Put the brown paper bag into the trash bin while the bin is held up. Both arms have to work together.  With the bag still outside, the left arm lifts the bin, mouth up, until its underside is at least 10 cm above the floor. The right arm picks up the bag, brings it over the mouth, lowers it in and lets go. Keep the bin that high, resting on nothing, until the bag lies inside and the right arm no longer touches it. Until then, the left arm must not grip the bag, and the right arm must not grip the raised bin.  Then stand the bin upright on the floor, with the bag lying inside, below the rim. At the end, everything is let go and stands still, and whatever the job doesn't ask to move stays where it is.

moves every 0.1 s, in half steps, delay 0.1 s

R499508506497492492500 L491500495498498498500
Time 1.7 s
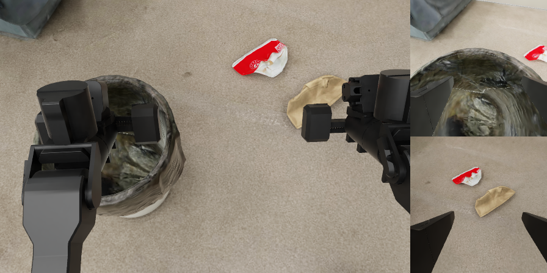C565 R567635331497568574600501503086 L460625328497559581600499505086

R497516510492486485500 L481498490498494496500
R493536525484466466500 L457492477495486489467
R490552533478450450500 L438490467494480483467
R489564540475438441500 L427490460492474481480
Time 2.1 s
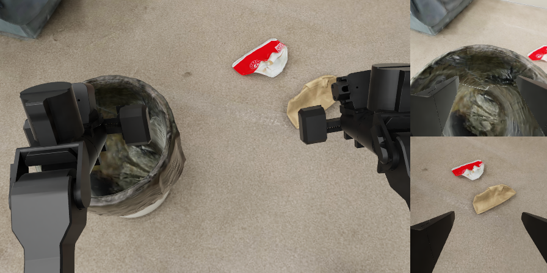C565 R566642336496575566595482525086 L452624324494562578599493514051

R491566541473436441500 L427490458494472481500
R493568543473434441500 L426494454493470479500
R495568541473432441500 L426498454493470477500
R495566541473432443500 L434510455491472475500
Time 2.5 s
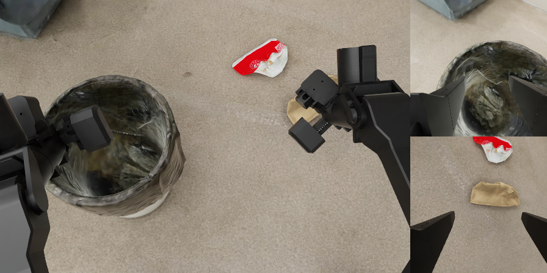C565 R564656343502587549560460569086 L437623315487568573592480534053

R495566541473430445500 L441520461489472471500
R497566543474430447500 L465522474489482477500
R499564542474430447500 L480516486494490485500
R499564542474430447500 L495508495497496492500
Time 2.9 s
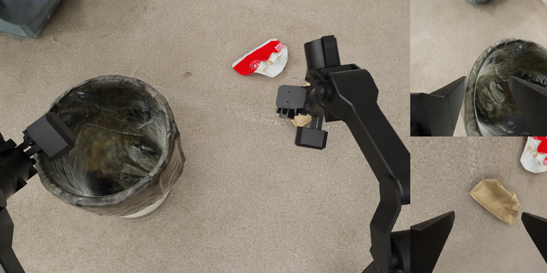C565 R563670351514593535504464593086 L429627309489574566582469548053

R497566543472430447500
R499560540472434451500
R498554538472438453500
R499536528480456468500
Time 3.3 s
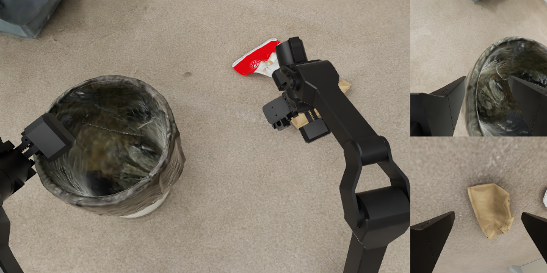C565 R563683359530592527452490587086 L429627309489575566581469549053

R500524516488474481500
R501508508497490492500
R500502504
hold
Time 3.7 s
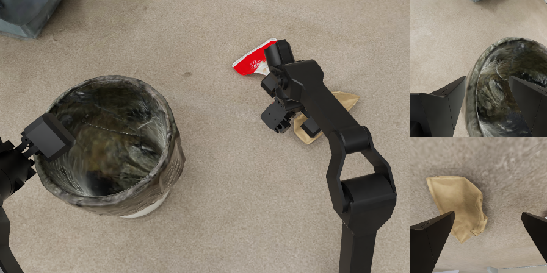C565 R563686361534590526441499581086 L429627309489575566581468549053

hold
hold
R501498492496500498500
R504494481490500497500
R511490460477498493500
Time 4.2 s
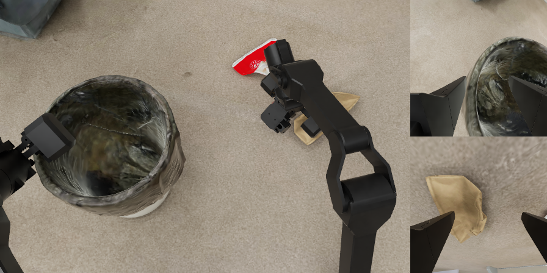C565 R563685359535591523441502581086 L429627308489575566581468549053

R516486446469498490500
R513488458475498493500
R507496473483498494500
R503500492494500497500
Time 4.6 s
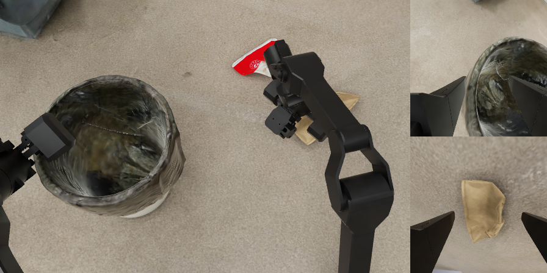C565 R565683352540591510441517579086 L429627309489574566581468549053

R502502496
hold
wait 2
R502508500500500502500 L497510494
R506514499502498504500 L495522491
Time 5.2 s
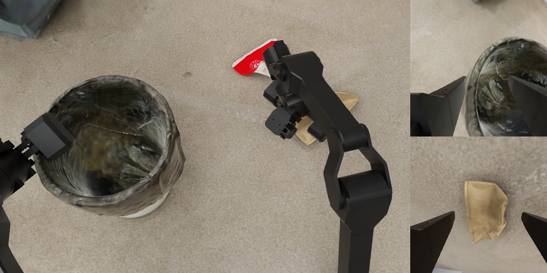C565 R566683351540591508441519578086 L429628308489575566581468549053

R510528503 L495544491
R517538506504498502500 L495554491
R517540506 L497556494
R517542506 L498546498
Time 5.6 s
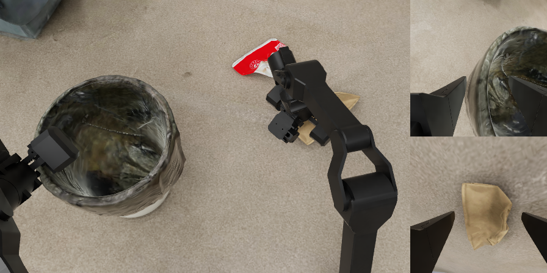C565 R568690352539592511440516578086 L428637306489575566581468550053

R515534506 L500530502
R510530503 L500518500
R508520501500500502467 L502506500502500502460
R504512502500500502467 L500502500500500500460
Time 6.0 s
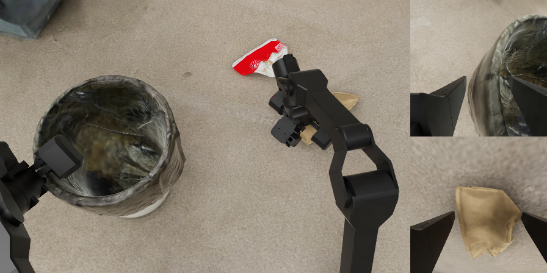C565 R571696352538592511440516578075 L428641306489574566581468549038

R502504500500500500479 L500500500500500500461
R502502500498500500482 L500500500500500500483
R500504500498500500483 L500502500500500500495
L500500502500500500495
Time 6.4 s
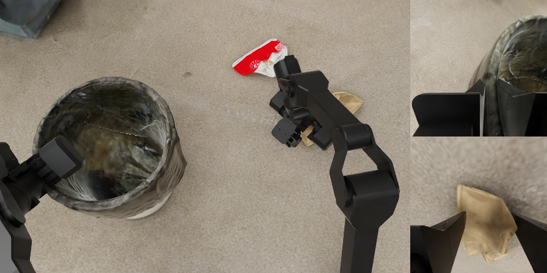C565 R571697352538592510440516578043 L428641306489574566581469549005

R500498500500500500510 L500502500500500500495
hold
R500500500 L500500500
R500500500
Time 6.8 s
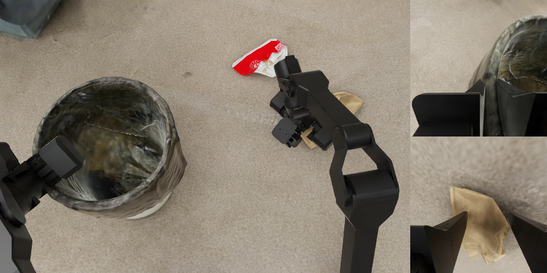C565 R571697352538592510440516578052 L428641306489574566581469549005

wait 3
R502500500502500502533
R506498497504500504533
R509502495509502509520
R513502494514502513500
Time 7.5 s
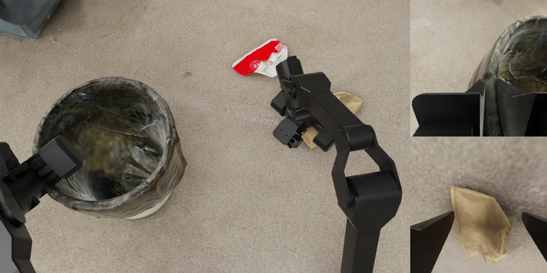C565 R572696352536593513440512579086 L428641306489574566581469549005

R512504497518504516500
R508506497520504520500
R504506500518504518500
R502506500516502514500
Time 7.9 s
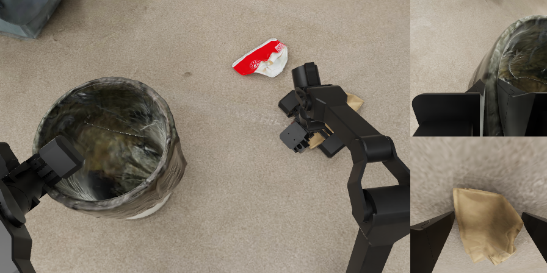C565 R574697351524594524442494581086 L428641306489574566581469549005

R500504500509502507500
R498502500505500505500
hold
hold
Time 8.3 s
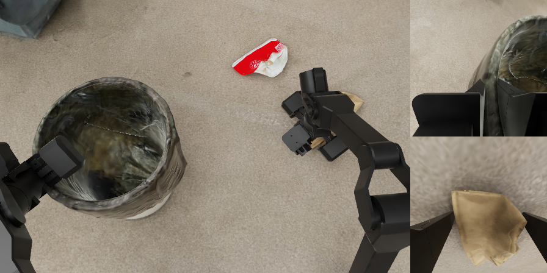C565 R573698351521594528443488581086 L428641306489574566581469549005

hold
hold
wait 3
R502502498
R502504498
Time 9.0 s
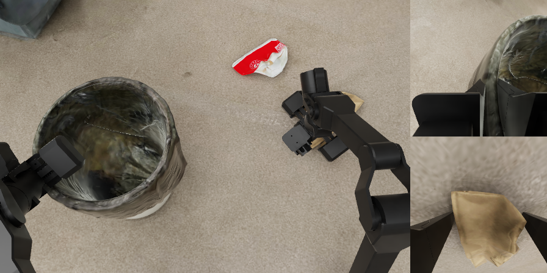C565 R573698351520594528443488581086 L428641306489574566581469549005

R500504498500500500494
R500502498500500500494
R500500500500500500488
R498500500500500500488
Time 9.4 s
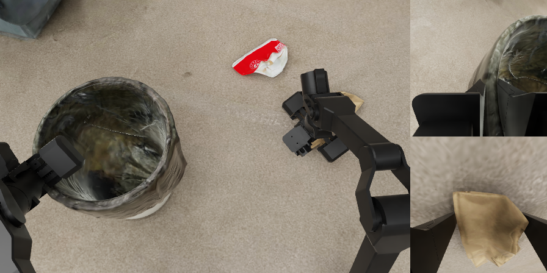C565 R574698351521594528443488581077 L428641306489574566581469549005

R500500500500500500488
R500502500500500500488
R500500500500500500488
R500500498500500500488
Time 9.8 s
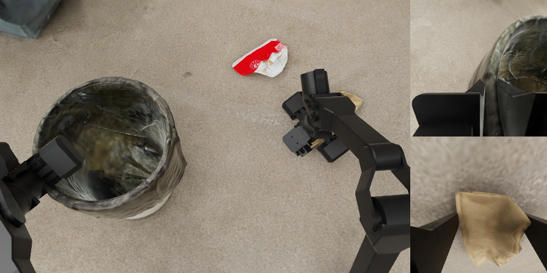C565 R574698351521594528443488581071 L428641306489574566581469549005

R500500500500500500488
R500500500500500500494
R500500502500500500494
R500502500500500500494
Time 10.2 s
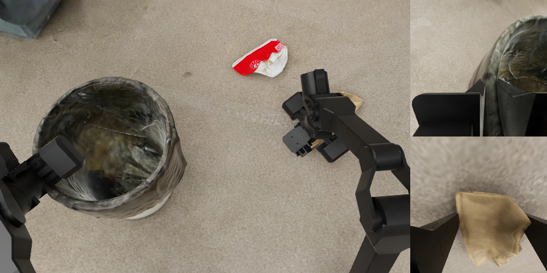C565 R574698351521594528443488581070 L428641306489574566581469549005

R498498502500500500504
hold
hold
hold
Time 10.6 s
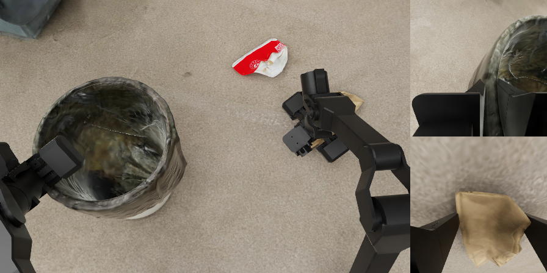C565 R574698351521594528443488581070 L428641306489574566581469549005

hold
R498482496502500504500 L504486502
R499464492503502506500 L510472501500504500495
R492416481506506515500 L529434505502512502495
R487378473511510523500 L545410509502520500495
